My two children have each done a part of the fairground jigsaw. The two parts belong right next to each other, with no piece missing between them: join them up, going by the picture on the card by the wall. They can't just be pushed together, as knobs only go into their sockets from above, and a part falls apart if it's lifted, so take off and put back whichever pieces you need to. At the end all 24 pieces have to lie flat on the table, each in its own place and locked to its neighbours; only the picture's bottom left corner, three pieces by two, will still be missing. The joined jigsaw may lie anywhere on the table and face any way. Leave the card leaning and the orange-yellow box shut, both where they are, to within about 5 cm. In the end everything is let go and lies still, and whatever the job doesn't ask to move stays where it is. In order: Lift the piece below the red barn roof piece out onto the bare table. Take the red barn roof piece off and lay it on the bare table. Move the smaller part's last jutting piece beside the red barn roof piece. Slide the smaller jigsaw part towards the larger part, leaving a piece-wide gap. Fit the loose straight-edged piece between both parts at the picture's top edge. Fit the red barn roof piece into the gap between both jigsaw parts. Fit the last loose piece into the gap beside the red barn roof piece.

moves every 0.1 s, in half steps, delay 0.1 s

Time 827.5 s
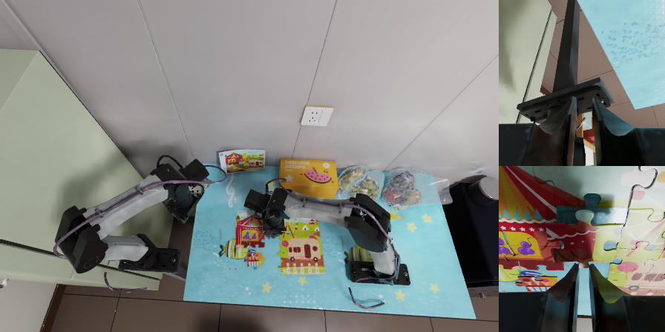C562 R517747306498600501600502504010 L440725315502600501586499449016

R498506508
R498506508
R498504508
R496506507
R496506507
R496504507
R496504507
R496504507
R496504507
R496504507
R496504507
R497500505
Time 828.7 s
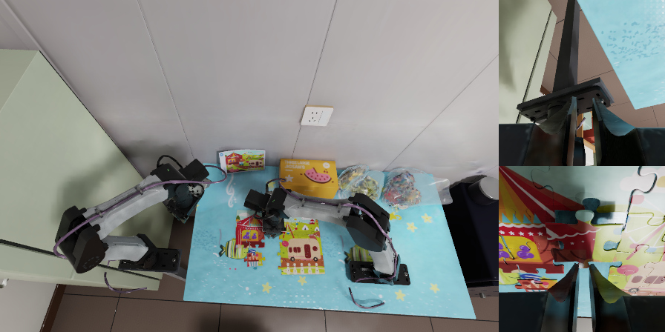C562 R517748307498600501600502503010 L440725315502600501586499449016

R495498504
R496498503
R496498503
R496498503
R497498501
R497498501
R497498501
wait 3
R502502501
R505508498499500497491
R508510497
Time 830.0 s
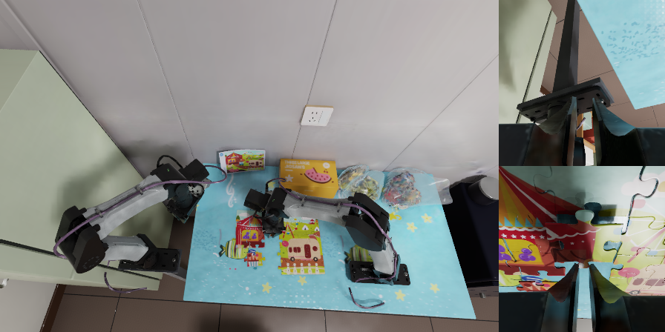C562 R516749307497600501600503503010 L440725315502600501586499449016

R508510497
R508510497
R508510497
R510508498
R508508497
R508508497
R508508497
R508508497
R508508497
R508508497
R508506497
R505504498
R504502500
